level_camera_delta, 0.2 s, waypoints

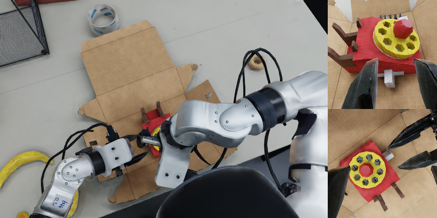R -8 546 126, -34 94 -2, -93 -33 14, 77. L -48 609 145, 79 43 44, 39 22 -90, 33. Camera 674, 0 93 36, 100 0 0

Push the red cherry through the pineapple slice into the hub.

R529508507527489483501 L487510505488496502501
